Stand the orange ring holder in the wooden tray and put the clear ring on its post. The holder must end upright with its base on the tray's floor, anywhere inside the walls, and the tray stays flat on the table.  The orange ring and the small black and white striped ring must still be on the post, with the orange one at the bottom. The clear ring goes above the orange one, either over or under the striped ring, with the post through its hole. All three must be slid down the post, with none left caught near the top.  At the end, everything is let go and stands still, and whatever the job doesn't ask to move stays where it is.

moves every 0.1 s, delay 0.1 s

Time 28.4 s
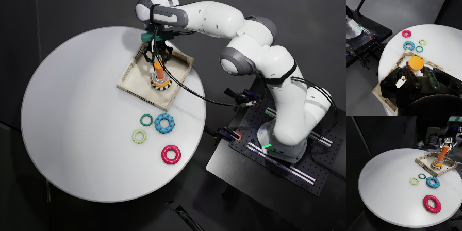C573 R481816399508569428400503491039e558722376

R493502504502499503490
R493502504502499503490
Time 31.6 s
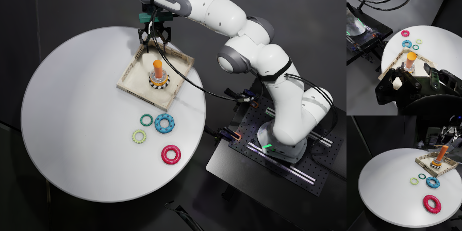C573 R477802413506571430401498490069e558731382

R500505503499501497500
R500504502
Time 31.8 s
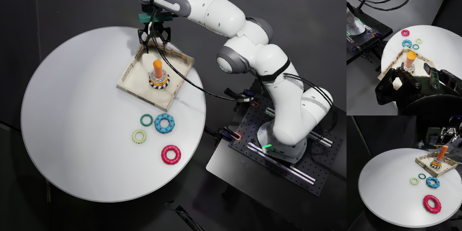C573 R477803413506571430401499490069e557732382

R500503503
R500501503
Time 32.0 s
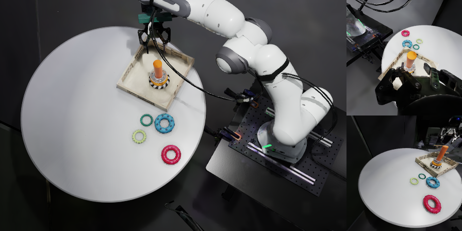C573 R477804413507570429400500490069e557734382

R501500503
R501499502
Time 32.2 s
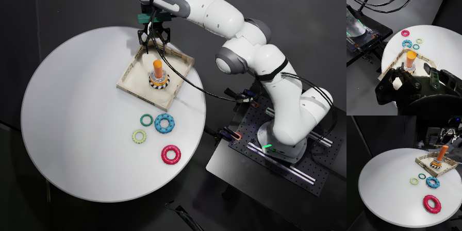C573 R477804413507570429400501491069e557735383

hold
hold
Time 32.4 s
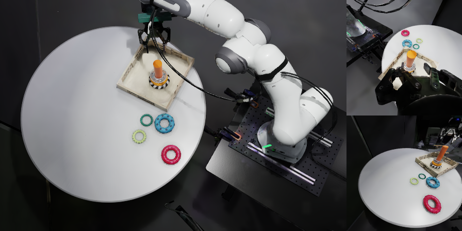C573 R477804414507570429400500491069e557736383

hold
hold
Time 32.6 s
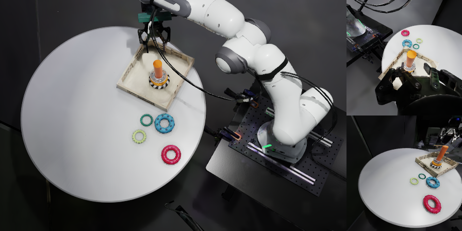C573 R477804414507570429400500491069e557736383

hold
hold
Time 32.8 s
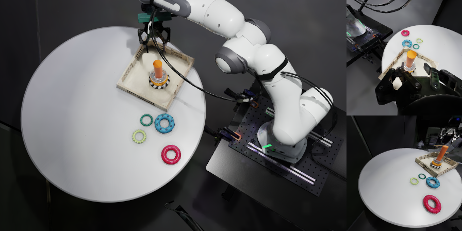C573 R477804413507570429400500491069e557736383

hold
hold
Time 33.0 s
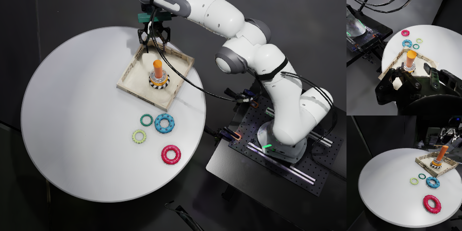C573 R477804413507570429400500491069e557736383

hold
hold
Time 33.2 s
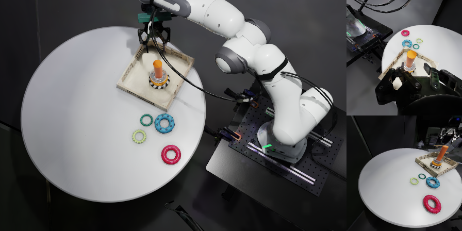C573 R477804413507570429400500491069e557736383

hold
hold
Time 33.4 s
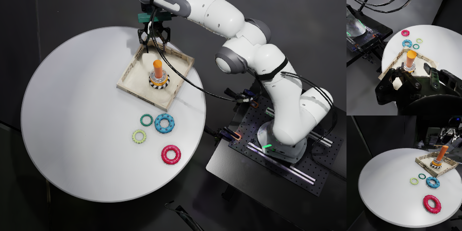C573 R477804413507570429400501491069e557736383

hold
hold
